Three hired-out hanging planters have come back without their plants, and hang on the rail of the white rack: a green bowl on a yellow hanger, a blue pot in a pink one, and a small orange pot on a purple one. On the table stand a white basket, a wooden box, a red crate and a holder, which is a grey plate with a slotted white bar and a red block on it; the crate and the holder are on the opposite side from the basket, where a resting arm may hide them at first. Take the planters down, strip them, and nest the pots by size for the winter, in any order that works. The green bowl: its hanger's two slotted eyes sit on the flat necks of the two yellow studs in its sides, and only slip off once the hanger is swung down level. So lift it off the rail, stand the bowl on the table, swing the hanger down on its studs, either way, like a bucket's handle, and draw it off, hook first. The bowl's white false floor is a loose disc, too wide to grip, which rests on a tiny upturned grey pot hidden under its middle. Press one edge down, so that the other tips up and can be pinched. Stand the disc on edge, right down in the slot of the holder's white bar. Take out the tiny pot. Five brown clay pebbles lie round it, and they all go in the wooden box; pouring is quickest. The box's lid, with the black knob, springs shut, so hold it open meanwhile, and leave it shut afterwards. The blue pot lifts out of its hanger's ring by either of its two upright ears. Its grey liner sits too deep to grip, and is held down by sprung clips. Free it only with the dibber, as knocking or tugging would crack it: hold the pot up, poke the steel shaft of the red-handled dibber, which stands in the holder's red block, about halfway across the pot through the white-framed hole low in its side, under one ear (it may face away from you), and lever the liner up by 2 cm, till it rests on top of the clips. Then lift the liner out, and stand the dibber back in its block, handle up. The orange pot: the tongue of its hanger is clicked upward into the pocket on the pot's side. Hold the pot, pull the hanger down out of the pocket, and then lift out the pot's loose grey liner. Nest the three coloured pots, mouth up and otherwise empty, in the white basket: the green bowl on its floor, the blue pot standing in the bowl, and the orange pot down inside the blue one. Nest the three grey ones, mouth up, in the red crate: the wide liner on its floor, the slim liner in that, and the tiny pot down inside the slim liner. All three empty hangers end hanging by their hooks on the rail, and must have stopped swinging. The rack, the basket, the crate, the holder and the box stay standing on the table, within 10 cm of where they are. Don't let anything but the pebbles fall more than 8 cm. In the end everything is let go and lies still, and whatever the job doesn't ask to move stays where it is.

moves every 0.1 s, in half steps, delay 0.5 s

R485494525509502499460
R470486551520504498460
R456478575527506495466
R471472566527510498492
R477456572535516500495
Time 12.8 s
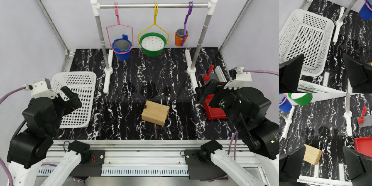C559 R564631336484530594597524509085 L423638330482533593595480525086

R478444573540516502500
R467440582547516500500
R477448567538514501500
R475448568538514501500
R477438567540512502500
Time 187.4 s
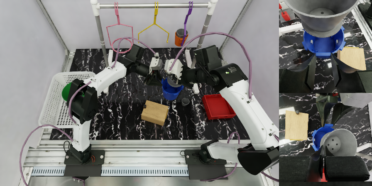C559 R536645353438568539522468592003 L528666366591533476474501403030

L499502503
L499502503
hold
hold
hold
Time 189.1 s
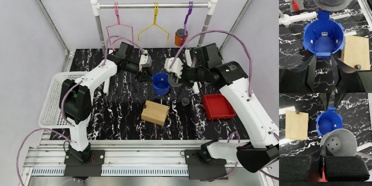C559 R537644353438569538522469592003 L514666371592536486484503401030

R571544483503512501497 L409490512498464508490
R568544485504510502497 L411494511496464509490
R567548488504508502497 L408492510498464508490
R568550490504508502497 L407492511498464508490
R566550489504508502497 L407496508496464509490
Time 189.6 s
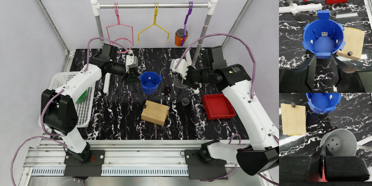C559 R547650353443571542531472591003 L496660370592539503501505400030

R565548487505506501497 L405498508493464509490
R565548487505506501497 L405500505492464510490
R565548487505506501497 L404504503491464508490
R565550487504506502497 L406506502491464508490
R564552486503506501498 L407506499491464508490
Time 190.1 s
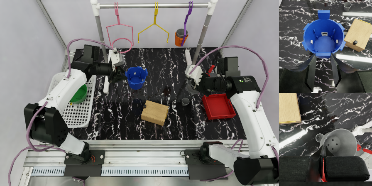C559 R563659351448571548543473586003 L478656373587542525523510403030

R562552487503504501497 L408506501490464506490
R560554488503504501497 L408508498491464505490
R560558488502504503497 L410510497490464503490
R559560490500506504497 L414512495491464501490
R561562489500506504497 L417512493493464500490
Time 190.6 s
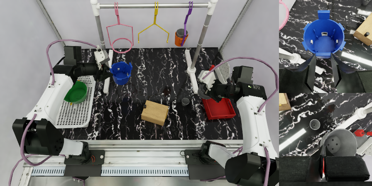C559 R579667350455571554553473580003 L460652374578544545543514411030

R559560490502506503498 L419514492492464498490
R558558489502506503498 L420514494494466497490
R533544492 L415512494497462495490
R507528496502496503497 L409514491500460493490
R487516498503492505497 L427514494500466493490
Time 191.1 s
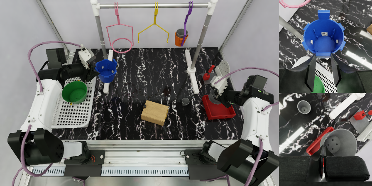C559 R595676348461571558562473574003 L443650374565546561562516423030

R479512496503492505497 L424510494504464491490
R478514494501494506497 L421510493506462490490
R478514494500494507497 L434514495504468491490
R483512494500496507497 L428514489506464487490
R486504496 L426512488508464486490
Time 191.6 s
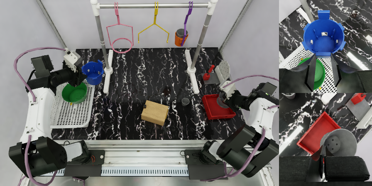C559 R605682347466572561565472570003 L427652370549545574579513440030

R491502496 L438514490506470487490
R494500497 L430514488508466486490
L434512490510468485490
L446514490508474486490
L448518494509476488490
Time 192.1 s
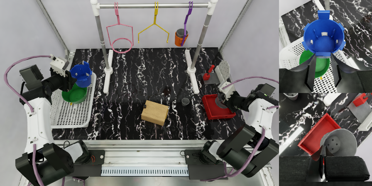C559 R603683347463570561565473571003 L414655365535541584590510458030

L461520500508482490490
L465526500508486490490
L474526504507490491490
L481522507507494496490
L490518511506498499490
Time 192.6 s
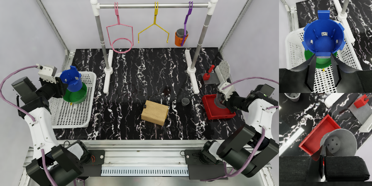C559 R603683347462570561564473572003 L402658361518536591598505479030

L493514511
L493512511
L492514510
L493516509
L493516509
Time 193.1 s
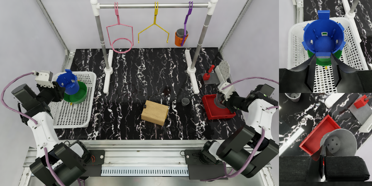C559 R603683346462570561564473572003 L398665359512535593599501486030

L493510509
L493506509
L493504509
L493506509
L495506508
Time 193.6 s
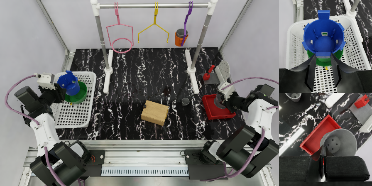C559 R603683346462570560564473572003 L398667359512534593599502486030

L495506508
L497508506
L498506504
L499504503
hold
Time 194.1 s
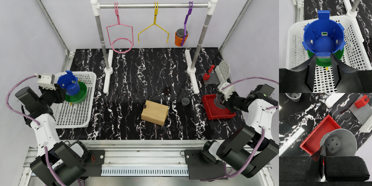C559 R603683346462570560564473572003 L398667360512533594599503487030

hold
hold
hold
hold
R502516499 L503522501501500497490
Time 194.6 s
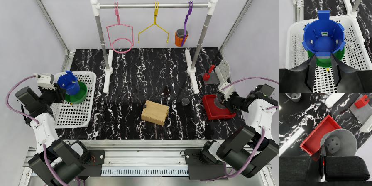C559 R603683346462570560564473572003 L397668360512532594599502486030

R502532499 L504542502
R502550499 L504562502
R503558501 L502562503
R508546505 L497536506
R510538508 L495522508506500506490
R510534508 L493514509507498508490
R509536507 L495520508506498506490
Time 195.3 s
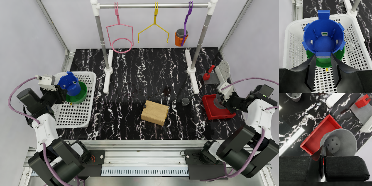C559 R602686346461570560565474572003 L398674360513533593599499486030

R506534506 L496522505
R506528506 L494514506
R505526504 L494508506
R504526502 L494508506
R503528501 L495514503
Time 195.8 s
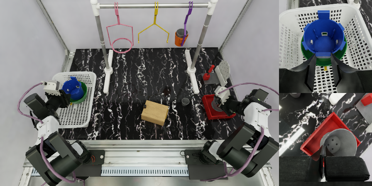C559 R602692346462570560564473572003 L398683360513533594599499487030

R503530501 L497518502
R503526501 L497512502
R504522502 L495504503
R504516502 L497504502
R503516501 L498504501
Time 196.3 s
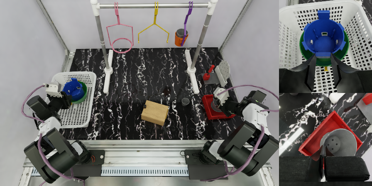C559 R602695346462570561564473572003 L398686360513532594599500487030

R502514499 L497504499
R502514499 L497504499
R502514499 L497504499
R502508499 L497504499
R503504501 L497504499
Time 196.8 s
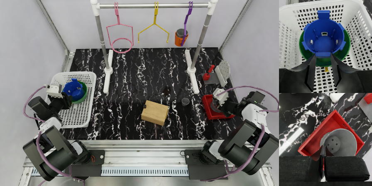C559 R602696346462570561564472572003 L398687361513531594599500487030

L497504499
L497504499
L499504498
L500504500
L500504500
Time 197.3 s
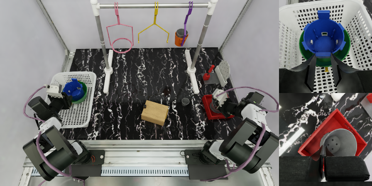C559 R602698346462570560564473572003 L398687361513531594599500487030

L500504500
L501504497
L501504497
L501504497
L501504497
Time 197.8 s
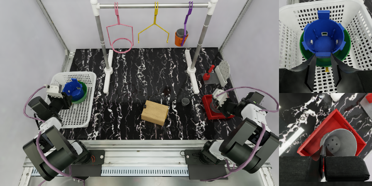C559 R602698346462570561564473572003 L397687361512531594599501487030

L501504497
L501504497
L501504497
L501504497
L501504497
L501504497
L501504497
R499500498500500500514 L501504497497500499521
R499500498499500498511 L502504499497500499521
R499500498500500500510 L502504499497500499520
hold
L502492503
L502490503
L502490503
L500490504
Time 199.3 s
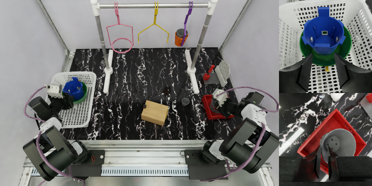C559 R602698346462570561564473572014 L397688360511533594599500489050

L500490504
R500470500 L500466504
R498442501 L502444503
R488412519505504504526 L500422504
R481388539512510505526 L500410504
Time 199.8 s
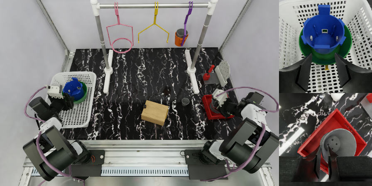C559 R602698346462570560564473572014 L397689360511534594599500489050

R465396551513514511519 L504442502
R454410555513518518500 L506476499497502495500
R457420560513522522500 L508500498496502493500
R478436553514522515500 L506502499497502495500
R485428560517524513500 L504496502
R484418567521526511500 L504494502
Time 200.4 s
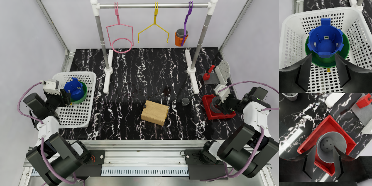C559 R600686350462567564565470570039 L396676361510530595599504488050

R476406577523526512500 L502492503
R486416566523522507500 L500492504
R490412569524524509500 L499492503
R488410570525526511500 L499496503
R475398580529526513500
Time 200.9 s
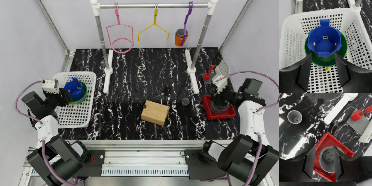C559 R591679356461562568574477563039 L397677360511533594599501488050

R482408569527520510500
R486406571527524510500
R487404573528526511500
R476398581529526513500
R482412569527522510500
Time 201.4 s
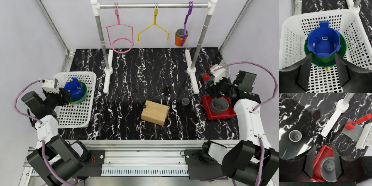C559 R584670365463554575581478555039 L398676360512532594599501487050

R486410571526524512500
R486406574527526514500
R474394583531526517500
R482406569529522513500
R484404567529524513500
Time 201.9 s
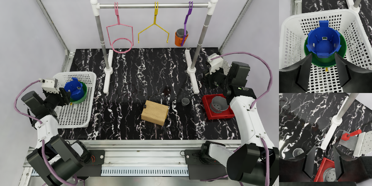C559 R578660374467546583587479546039 L398676361512532594599501487050

R483400570530526515500
R472388579534528517500
R480402565530522515500
R485400565530526515500
R484396567531528517500
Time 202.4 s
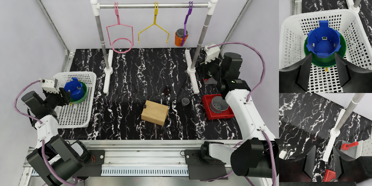C559 R573652383472539588591483537039 L398676361512532594599500487050

R473384576535528519500
R477400560531522517500
R484400559531524517500
R485396560532526518500
R474388566533526520500
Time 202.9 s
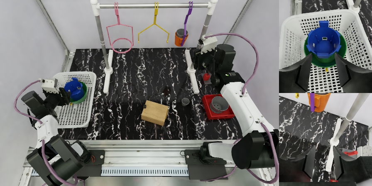C559 R567643392479531593596486526039 L398676361512532594599501487050

R477400555530522519500
R486408548529522518500
R494414541526522517500
R491414540526520517500
R489420537525516515500
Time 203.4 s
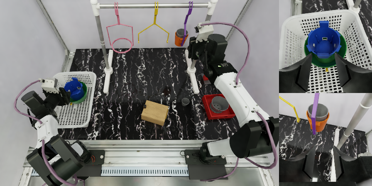C559 R560633402486521597598490516039 L397676361512532594599501487050

R491426531524514514500
R495430526523514512500
R494432525522512513500
R495434524522512513500
R494434522522510513500
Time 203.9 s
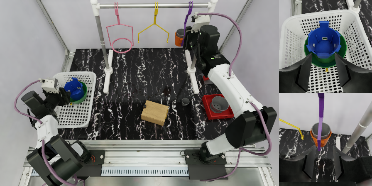C559 R556626408493515599599494508039 L397676361512532594599501487050

R494436522522510513500
R495440519521510511500
R498444515519508509500
R500446512519508509500
R502448511518506508500
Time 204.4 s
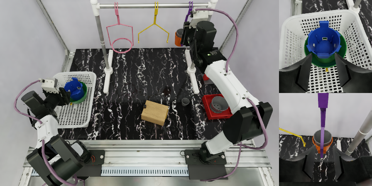C559 R554623411496512599600496504039 L397676361512532594599501487050

R501448509519506509500
R501448509517506509500
R500452507517504509500
R499464505513504506500
R499484503506502503500
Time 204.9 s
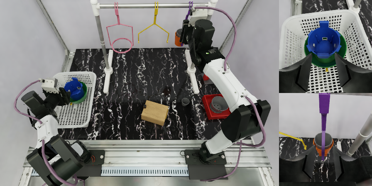C559 R554622413498511599600497503039 L397676361512532594599501487050

hold
R500504500
R500506500
R500506500
R500504500
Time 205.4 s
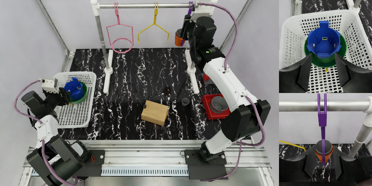C559 R554615414500502600600501500039 L397676361512532594599501487050

R500504500
R500504500
R500506500
R500506500
R500506500
R500506500
R500506500
R500504500
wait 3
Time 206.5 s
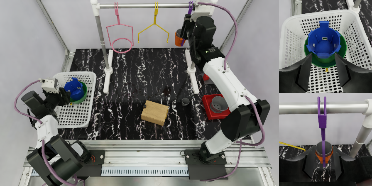C559 R554615414500502600600501500039 L397676361512532594599501487050

hold
hold
R501504521
R502508538
R502510538
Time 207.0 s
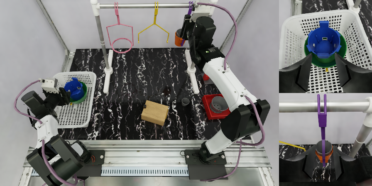C559 R554615414500503600600500500039 L397676361512532594599501487050

R503510540
R504500535
R503486533
R504488523
R506494518
R506498518
R507498519
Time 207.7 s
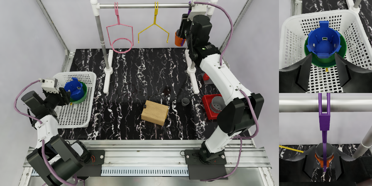C559 R553618421500505600600500500039 L397676361512532594599501487050

R505500520
R507502519
R506502518
R507500512
R506500506
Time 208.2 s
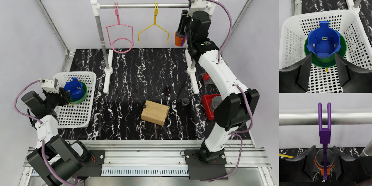C559 R553616425500503600600501500039 L397676361512532594599501487050

R505500501
R505500501
R505500501
R505500501
R505500501
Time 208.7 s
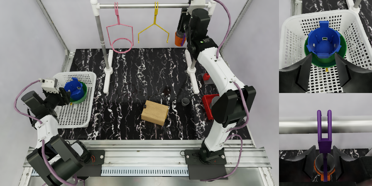C559 R553617428500503600600501500039 L397676361512532594599501487050

hold
hold
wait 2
R500500500500500500480
R500498500500500500480
R500498500500500500477
